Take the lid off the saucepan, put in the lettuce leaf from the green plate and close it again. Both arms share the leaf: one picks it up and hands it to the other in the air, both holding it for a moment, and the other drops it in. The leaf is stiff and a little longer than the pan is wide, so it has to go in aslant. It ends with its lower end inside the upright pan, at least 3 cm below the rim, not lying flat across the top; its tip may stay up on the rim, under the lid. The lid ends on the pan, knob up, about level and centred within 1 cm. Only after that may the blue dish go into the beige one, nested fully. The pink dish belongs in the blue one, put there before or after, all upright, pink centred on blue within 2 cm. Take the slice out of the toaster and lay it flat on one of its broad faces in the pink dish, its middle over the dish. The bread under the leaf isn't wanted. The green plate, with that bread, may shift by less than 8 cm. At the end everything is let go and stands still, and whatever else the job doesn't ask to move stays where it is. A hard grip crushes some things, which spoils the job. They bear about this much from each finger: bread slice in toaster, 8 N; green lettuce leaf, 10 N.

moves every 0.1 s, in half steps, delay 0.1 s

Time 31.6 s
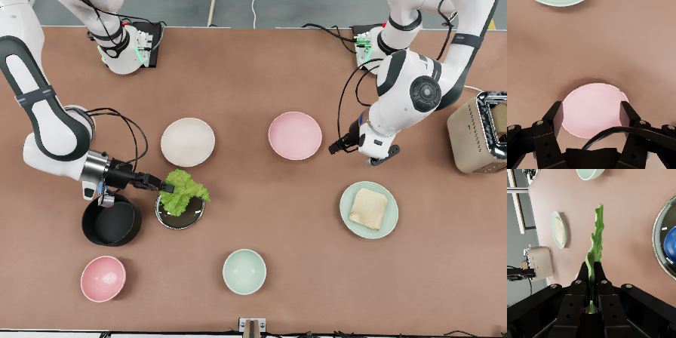C571 R438715308584552484449585512007e364609412 L569714342482598510411488456065e624596434

R328486496488510494500 L656498574477574473500
R328486494488510496500 L619518557481556478463
R328488492488510496500 L589536540484540484463
R328492492488508498500 L555544521486524490464
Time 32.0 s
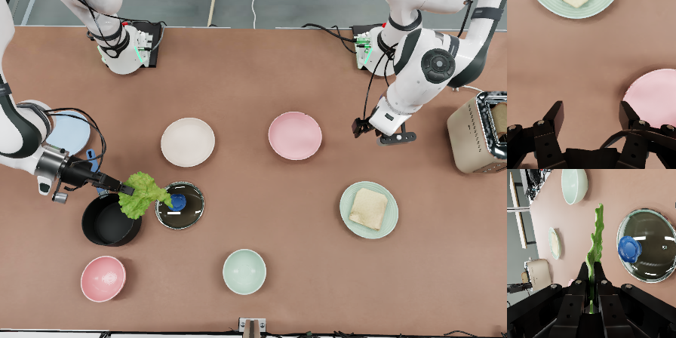C571 R409714306582552475450585515007e359606417 L590715352496600505400496492056e630593447

R328494494488506498500 L534546507490514492482
R332496492488506498500 L522530497492506494500
R336494488488506498500 L516516492494504496500
R362492483488502498500 L512508488494502496500
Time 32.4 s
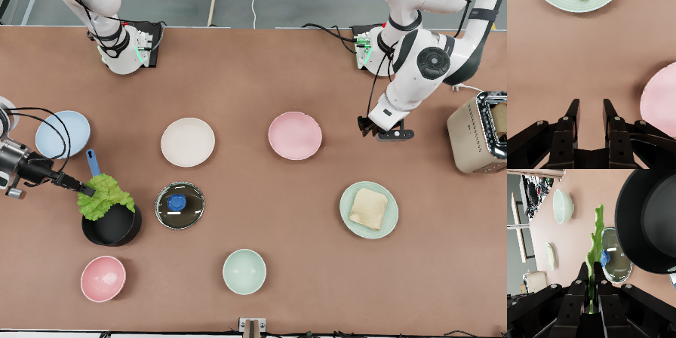C571 R381715306578553467450585517007e353606420 L594721356498600503400498499028e630593450

R385494479488500498500 L512504486494502496500
R429498478488496498500 L512504486494502496500
R463504479490494496500 L512504486494502496500
R490508480492490496500 L512504488494502496500
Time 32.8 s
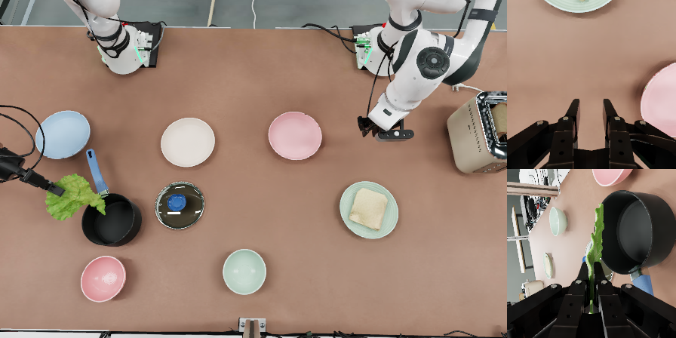C571 R363713305575553461450584518007e349606421 L594722355498600502400498499028e630593449

R502508482492490496500 L510504490
R504508484492490496500 L506504494
R504506484492490496500 L502502498
R504506484492490496500 L498502500
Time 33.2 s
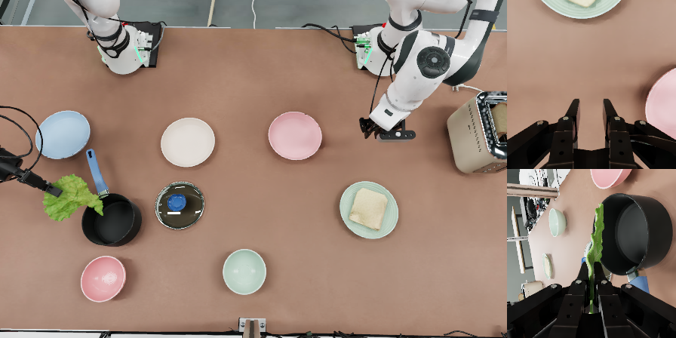C571 R362713305575553461449584518007e348607421 L596722354500600500400500501028e630593449

R504506484492490496500 L496500500
R502508484492492496500 L494500500
R500508488496496496500 L496500500
R500504492
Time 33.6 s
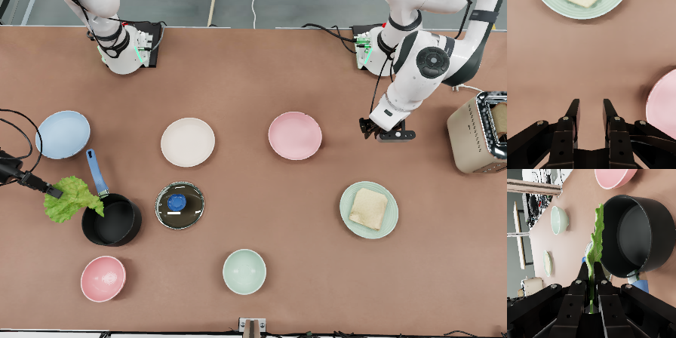C571 R362714304577552463450585514007e347608419 L595722354500600500400500500028e630593449

hold
R500494502
R500492504
R502494506
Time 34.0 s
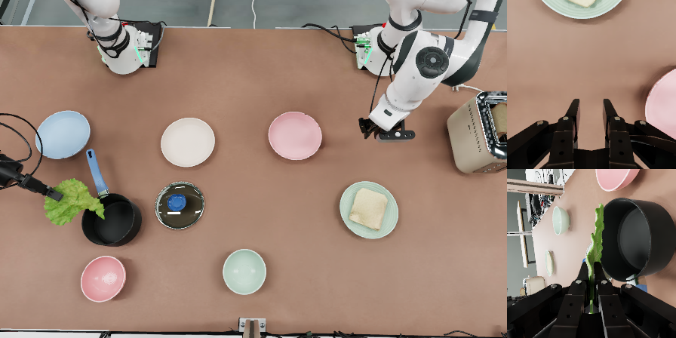C571 R362714302578550463451586513007e345610417 L595722354500600500400500500028e630593449

R502496506
R502496506
R500496506
R500496506
R500498506
R500500508
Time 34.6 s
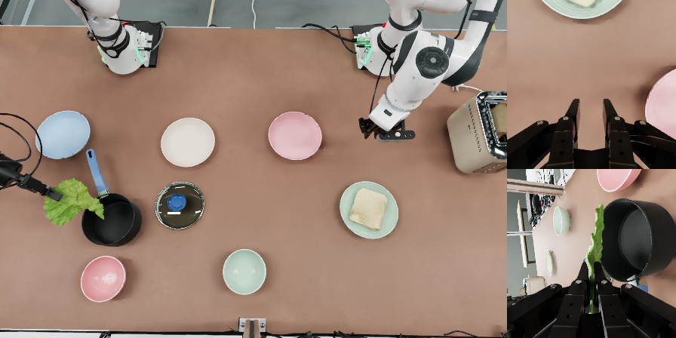C571 R362714302578550462451586513007e345609418 L595722354500600500400500500028e630593449

R502502508
R502504508
R500502506
hold
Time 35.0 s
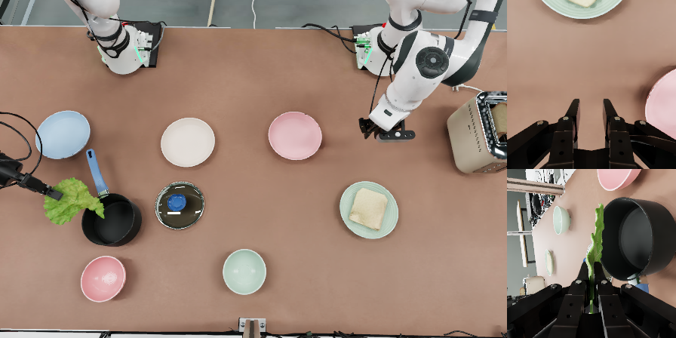C571 R362714303578550463451586513007e346609418 L595722354500600500400500500028e630593449

hold
hold
hold
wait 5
R506506496500500502500
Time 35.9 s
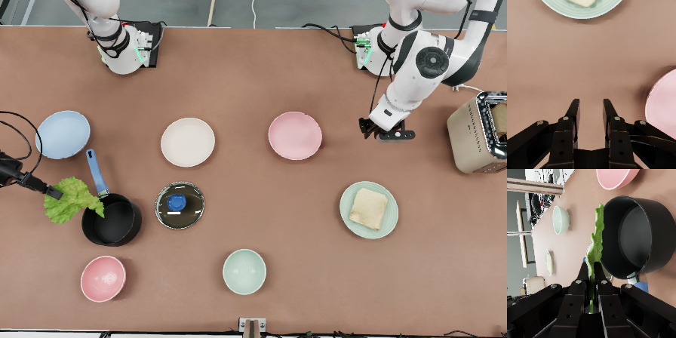C571 R362714303578551463451586513007e346609418 L595722354500600500400500500028e630593449

R512510492502500504500
R524522485504500510500
R537532477508500514500
R553544471512502520500
R563550464515502522500
R569556462515502524500
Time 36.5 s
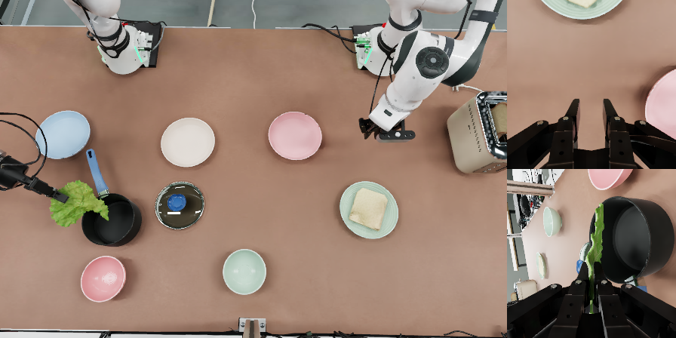C571 R366717301574557464445582518007e348609417 L595722354500600500400500500028e630593449

R567558460515500524500
R561560460513500522500
R555562459512500518500
R545558459508500514500
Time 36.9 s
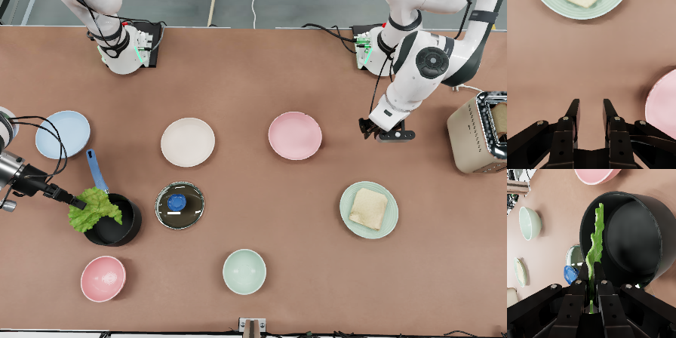C571 R376724298565569468435572524007e354609414 L595722354500600500400500500028e630593449

R537556457506500508500
R525550459
R519546464
R511538468
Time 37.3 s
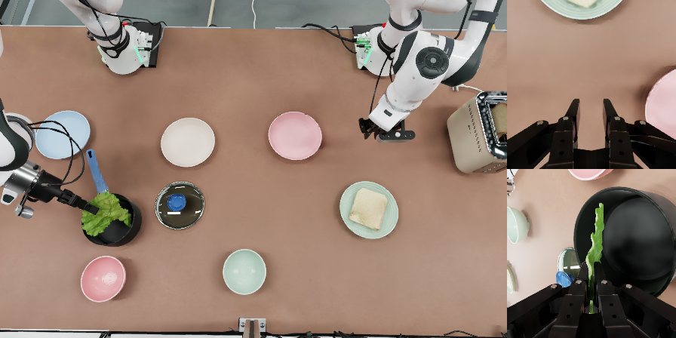C571 R382729296561573470432568527007e356611410 L595722354500600500400500500028e630593449

R509532470
R509524472
R509518474
R509516474
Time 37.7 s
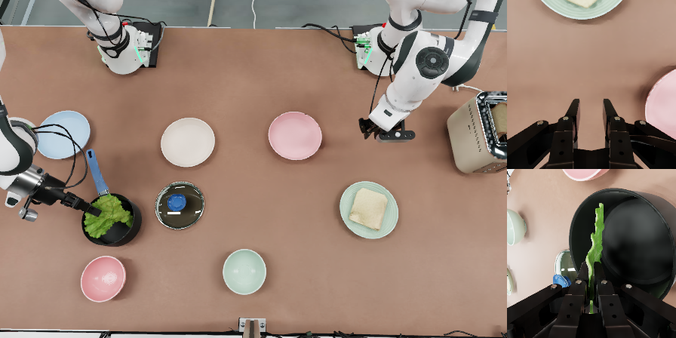C571 R382732295561573471432568528007e356613408 L595722354500600500400500500028e630593449

R509514476
R507514478
R506512484
R502508492500500500540
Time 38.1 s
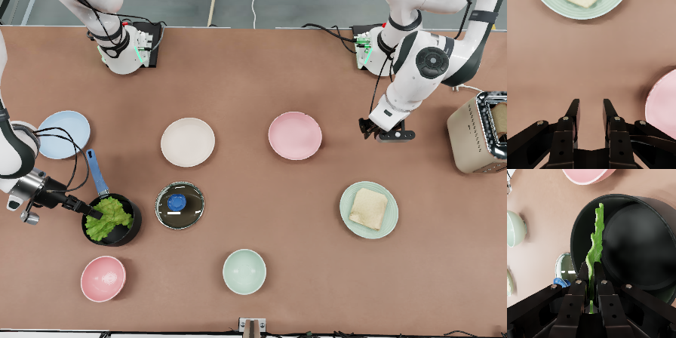C571 R383733292562573471432568527007e356615407 L595722354500600500400500500028e630593449

R498502498500500500540
R500498502500500500540
R500496504500500500540
R500494504500500500540
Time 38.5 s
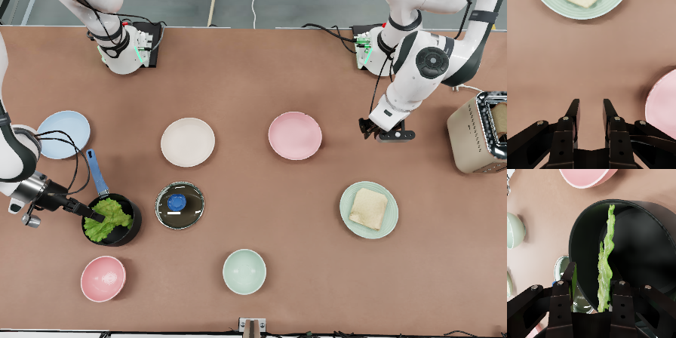C571 R383735291562573471432568527042e355616405 L595722354500600500400500500028e630593449

R498496504500500500538
R498496504500500500525
R498496504500500500512
R498496506
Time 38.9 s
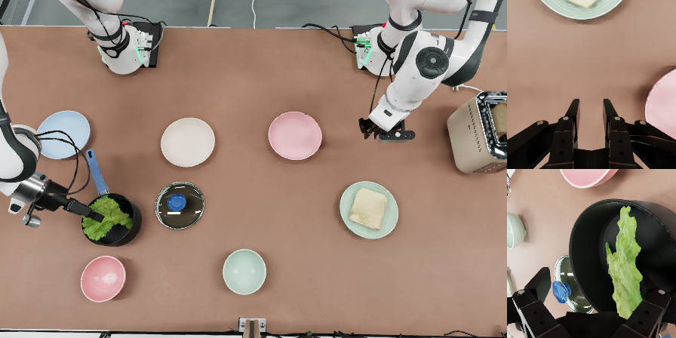C571 R383735291562573471432568527087e355616405 L595722354500600500400500500028e630593449

R498496506
R498496506
R498496506
R498496506
R498498506
R500498506
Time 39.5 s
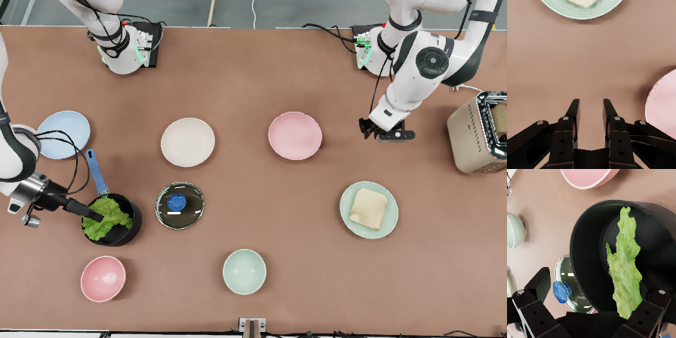C571 R383734291562573470432568527087e355616405 L595722354500600500400500500028e630593449

R500500506
R498498508
R494494510
R486486514
R478478517
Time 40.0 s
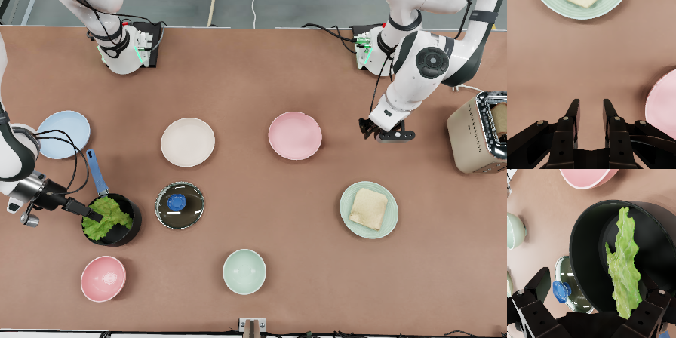C571 R382734291561573470432568527087e355615406 L595722354500600500400500500028e630593449

R471470521
R465464525
R459456529
R457450531
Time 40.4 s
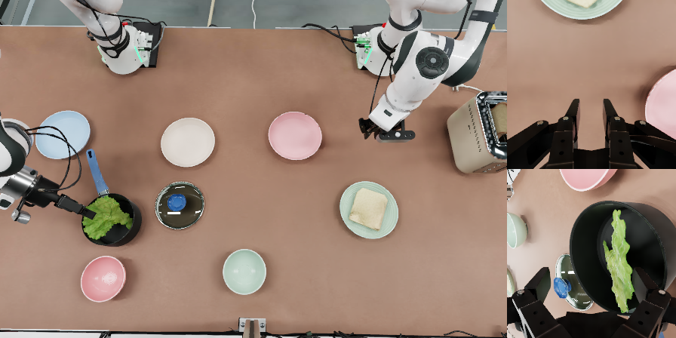C571 R378730293561573470432568527087e354613409 L595722354500600500400500500028e630593449

R475450531504500504500
R495454532506502510500
R541468531512504518500
R577482530517506526500
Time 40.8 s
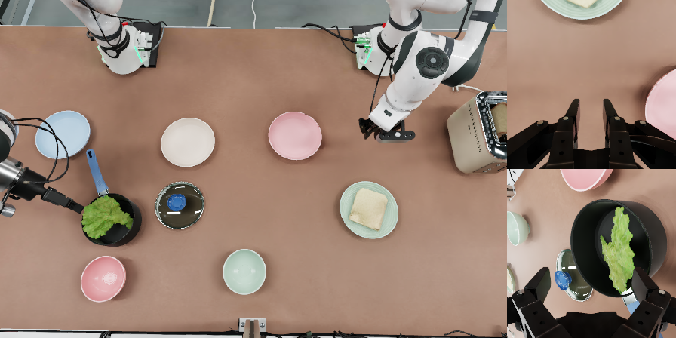C571 R373723296559575471431566528087e356609414 L595722354500600500400500500028e630593449

R617498525521510535500
R643512522521512541500
R655518520521512543500
R652520518521512541500
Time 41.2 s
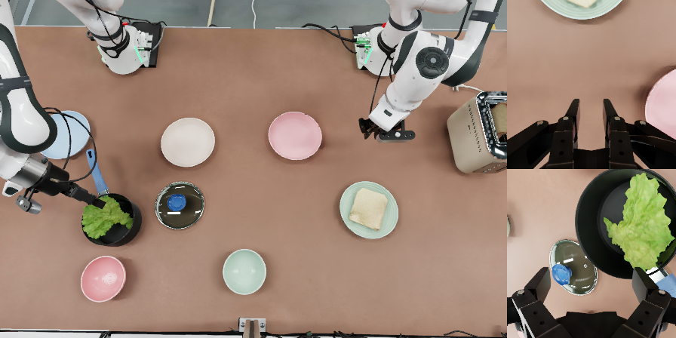C571 R390722301544587478422549538087e365606417 L595722354500600500400500500028e630593449

R644522516521512541500
R636522511521514541500
R634522501521514539500
R636526493523512537500
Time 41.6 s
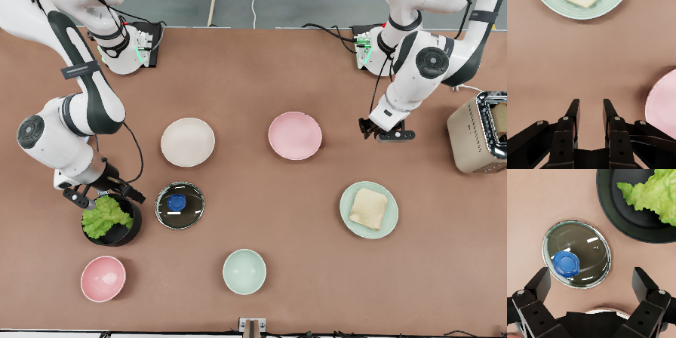C571 R414725307522597487416525548087e376606417 L595722354500600500400500500028e630593449

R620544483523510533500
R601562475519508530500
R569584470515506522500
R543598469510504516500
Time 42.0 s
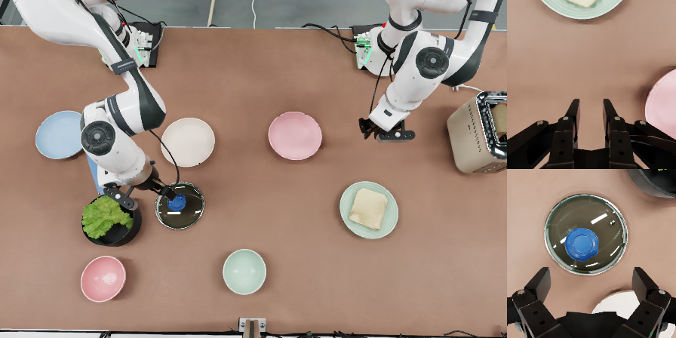C571 R432728310505600497416506554087e386610413 L595722354500600500400500500028e630593449

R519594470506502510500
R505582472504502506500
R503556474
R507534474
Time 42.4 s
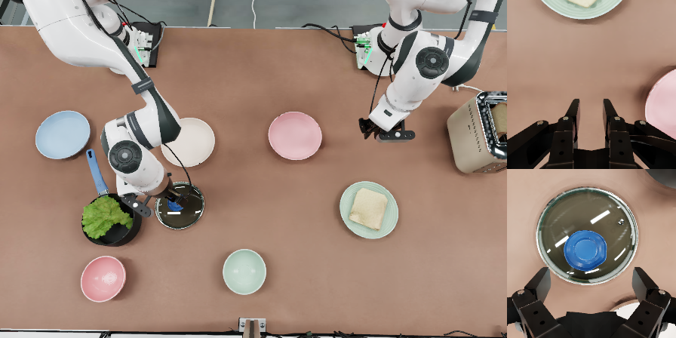C571 R435740309501600501417500555087e391617406 L595722354500600500400500500028e630593449

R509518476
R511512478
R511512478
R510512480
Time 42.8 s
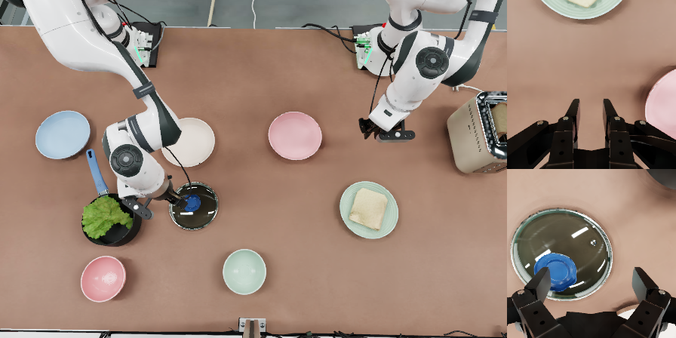C571 R435742309501600501417500555087e391619404 L595722354500600500400500500028e630593449

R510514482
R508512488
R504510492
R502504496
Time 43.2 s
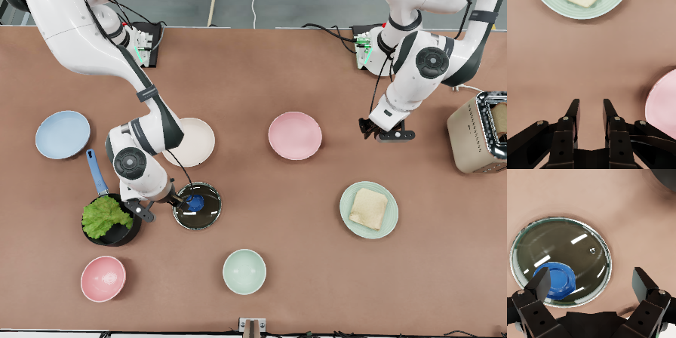C571 R436743307500600500417500555087e392621403 L595722354500600500400500500028e630593449

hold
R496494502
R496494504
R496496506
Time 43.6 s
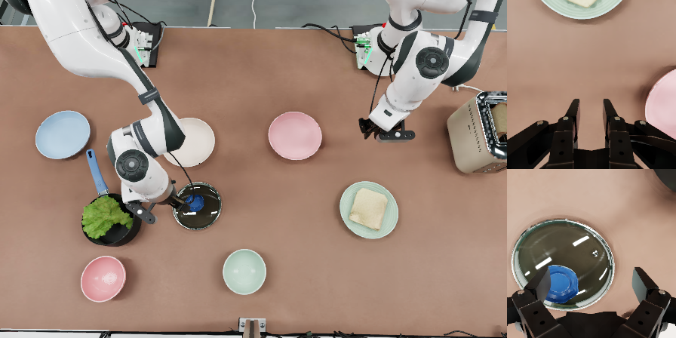C571 R436744306500600500417500555087e393622403 L595722354500600500400500500028e630593449

R498496506
R498496506
R498496506
R498496506
R498496506
R508496508
R518496508
R542498509
R564500508
R578514506
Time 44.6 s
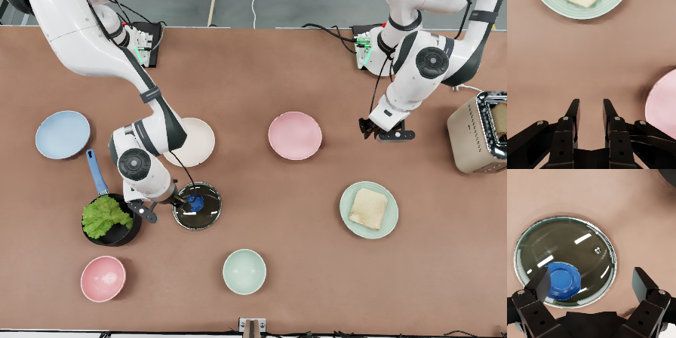C571 R439744306500600500417500555087e394622403 L595722354500600500400500500028e630593449

R582528500
R566552494
R548572489
R528576485
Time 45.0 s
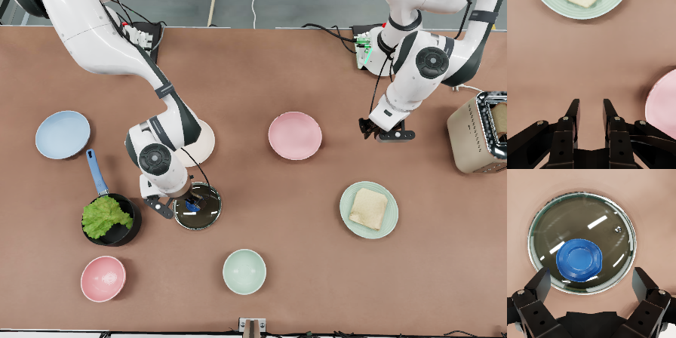C571 R449745309500600500417500555087e398624403 L595722354500600500400500500028e630593449

R517572480
R513554478
R512538480
R512524482
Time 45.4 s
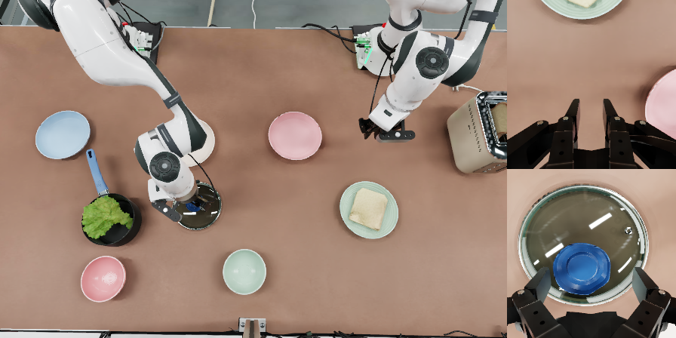C571 R450754309499600502416498555087e400628400 L595722354500600500400500500028e630593449

R510516482
R510512482
R510512484
R510512484
R510514484
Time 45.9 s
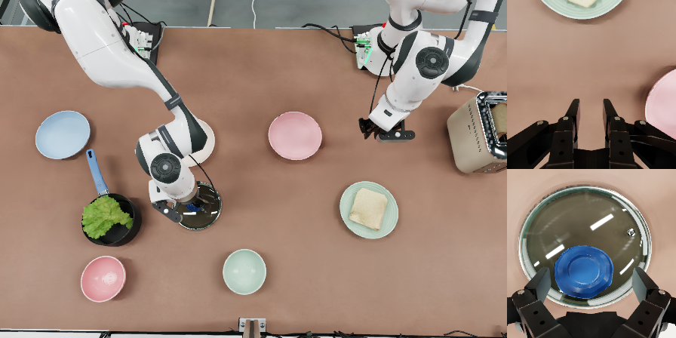C571 R450754309499600501416499555087e400629399 L595722354500600500400500500028e630593449

R508514486
R506512490
R504508494498500500460
R502502498500500500460
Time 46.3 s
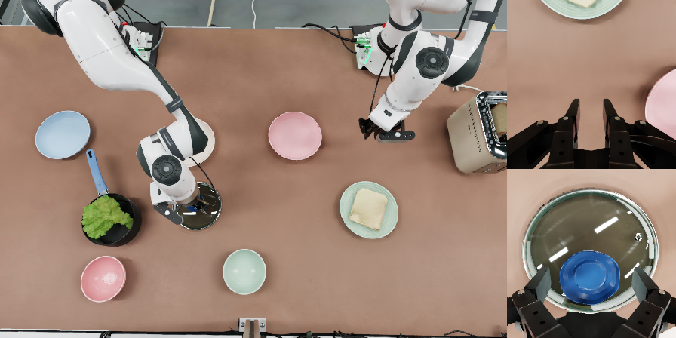C571 R451756307500600500417500555086e401631398 L595722354500600500400500500028e630593449

R502496500500500500460
R500494502500500500460
R500496504500500500460
R500494504500500500460
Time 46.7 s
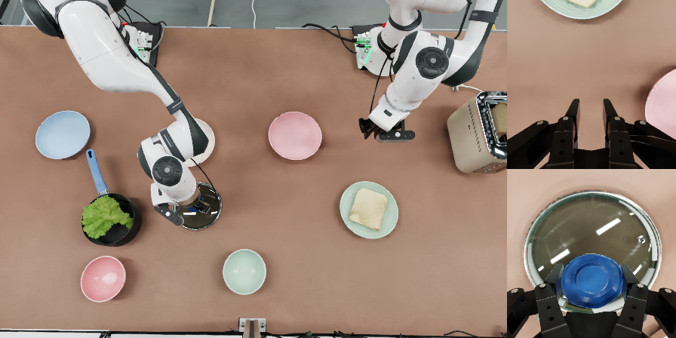C571 R451757306500600500417500555061e401632398 L595722354500600500400500500028e630593449

R500494504500500500460
R500494504
R500494504
R500494504
R500494504
R500494504
R498494502
R496496502
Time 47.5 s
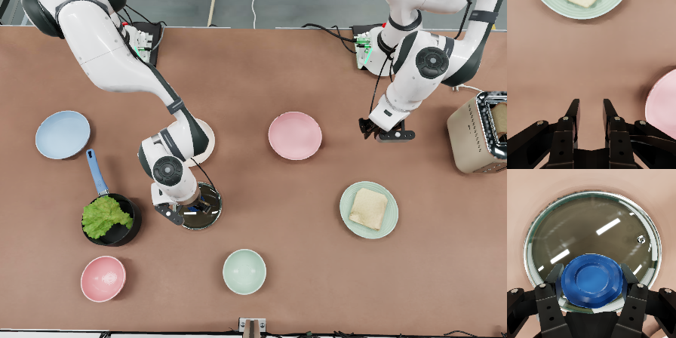C571 R452757307500600500417500555061e401632398 L595722354500600500400500500028e630593449

R496496502
R496498504
R496498504
R496490504
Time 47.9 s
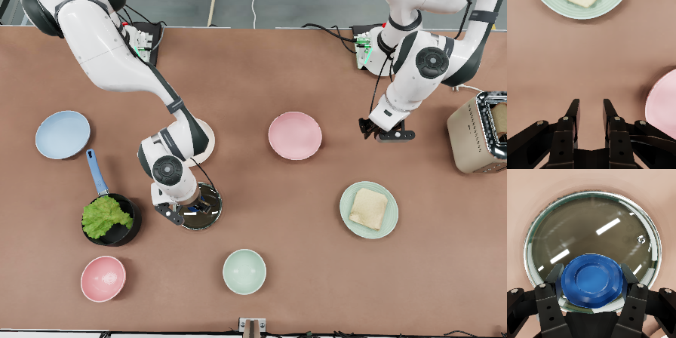C571 R452756306500600500417500555061e401631398 L595722354500600500400500500028e630593449

R496480504
R494454504
R492432506
R484400504
R476378505
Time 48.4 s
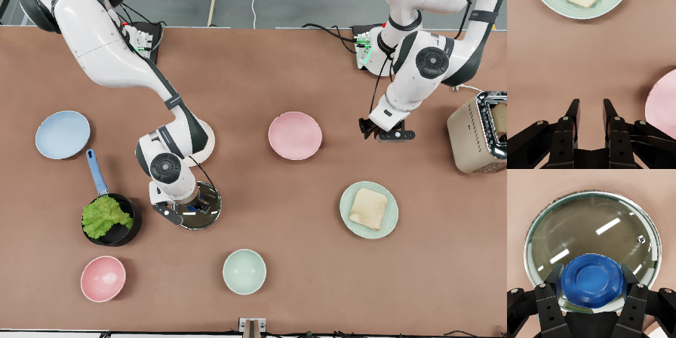C571 R452750306500600499417501555061e400628400 L595722354500600500400500500028e630593449

R458370501
R444372497
R418398494
R402426488
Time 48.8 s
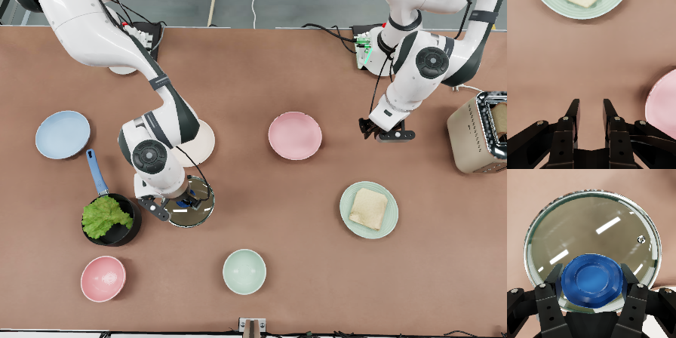C571 R447730305499600499418500557061e396621405 L595722354500600500400500500028e630593449

R382462485504494498490
R369488481504494498490
R363504479504494496490
R363508479504494496490
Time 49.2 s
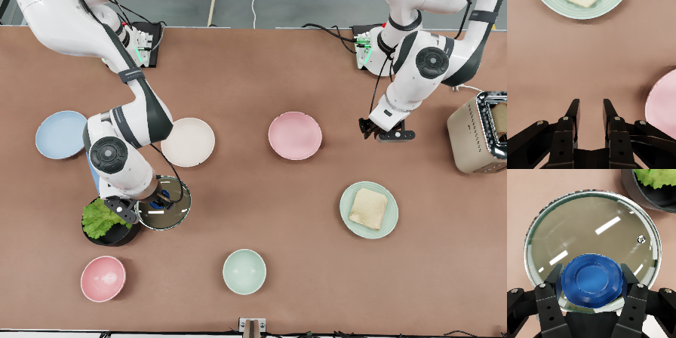C571 R429722301498600499418499557061e389615408 L595722354500600500400500500028e630593449

R367506477502494494490
R373502475502494492490
R377500473500494492490
R379498471500494490490
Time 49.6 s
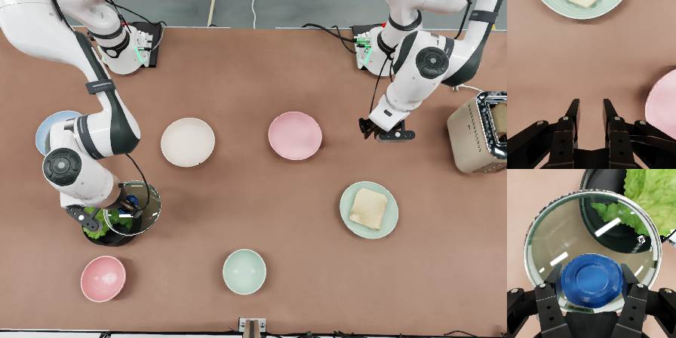C571 R406723297496600501418496557061e383614407 L595722354500600500400500500028e630593449

R395502473500494490490
R409504474500494490490
R439506479498494490490
R466508481498494490490
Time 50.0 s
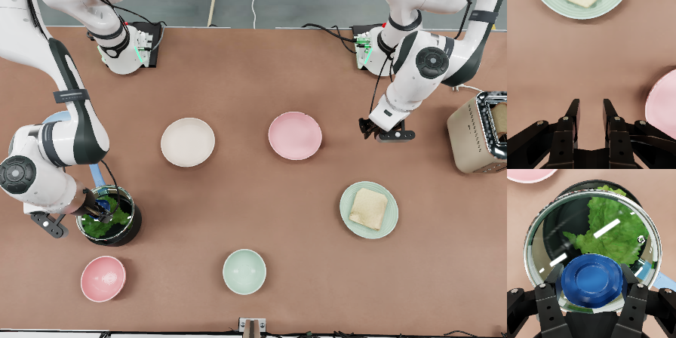C571 R387723294496600501418496557061e377614406 L595722354500600500400500500028e630593449

R492510484498494490490
R508510486498494490490
R514510488498494492490
R514510488498494492490
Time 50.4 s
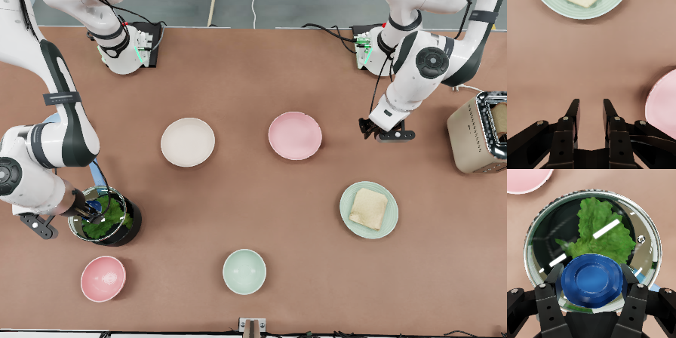C571 R383723294497600501418497557061e376614406 L595722354500600500400500500028e630593449

R510510488498496494490
R506508490
R502506494
R500502496
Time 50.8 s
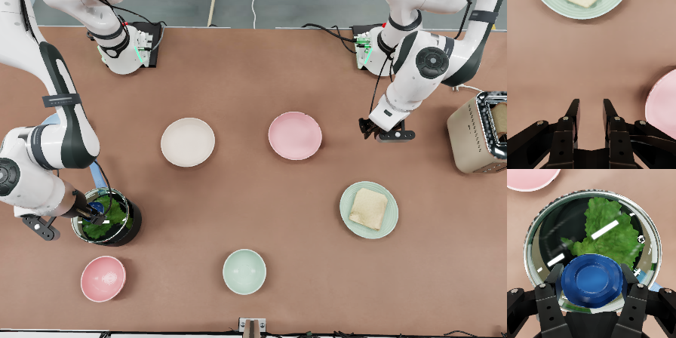C571 R384724293500600500416500555061e376615405 L595722354500600500400500500028e630593449

R502498496
R502496496
R502496496
R502496496
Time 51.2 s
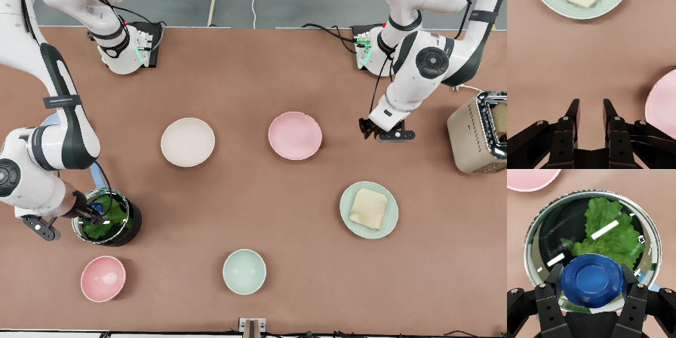C571 R384725293500600500416500555061e376615405 L595722354500600500400500500028e630593449

R500496496
hold
hold
hold
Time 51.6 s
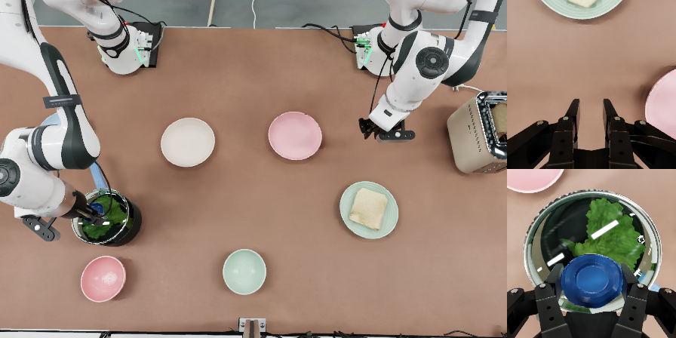C571 R384724292500600499416500555061e376615405 L595722354500600500400500500028e630593449

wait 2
R500506502
R502510502
R502520500
R504530498
R506538496
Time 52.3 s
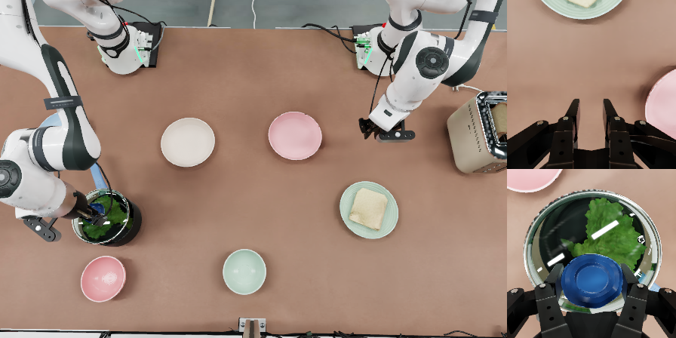C571 R384726293500600500416500555061e376615404 L595722354500600500400500500028e630593449

R508544492
R508540492
R508536492
R506526494
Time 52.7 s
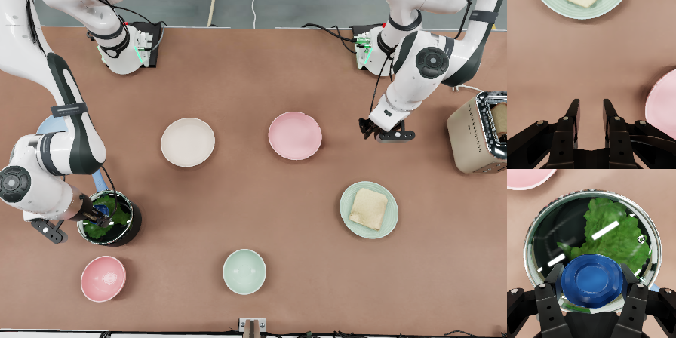C571 R385732293499600501416499555061e377617402 L595722354500600500400500500028e630593449

R508522492
R510518492
R510520492
R510520492
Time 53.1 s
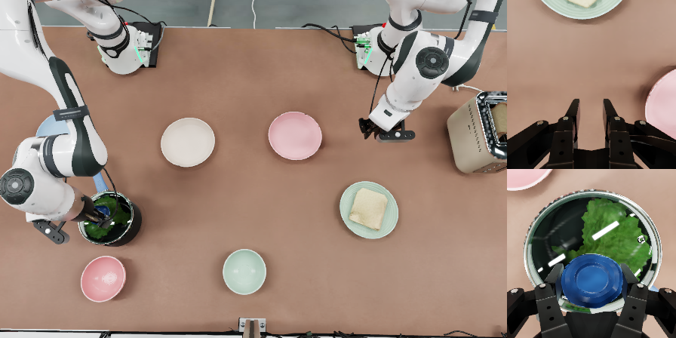C571 R384734293499600502416499555061e377618401 L595722354500600500400500500028e630593449

R512520492
R512518492
R512516492
R512516494
